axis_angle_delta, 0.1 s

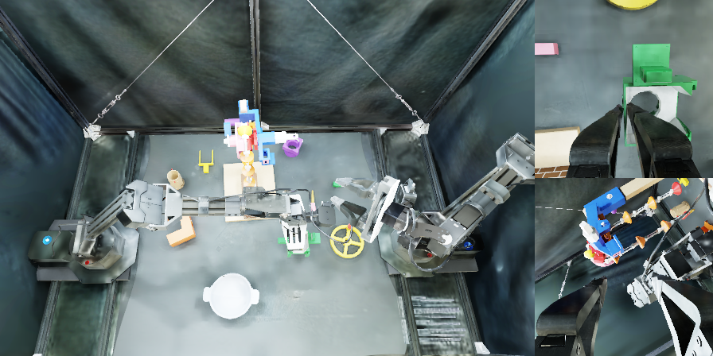R 32 -177 371, 61 75 -26, -48 9 -87, 42. L 27 -116 76, -1 -26 -96, -100 -1 1, 3. Camera -251 -6 1043, 43 -2 -90, -2 -100 2

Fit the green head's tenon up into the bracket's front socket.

right rotation: 0.07 1.00 -0.06 0.1; gripper: 4.3
left position: 0.5 0.2 -1.6; rotation: 0.91 -0.36 -0.20 0.6; gripper: 0.0
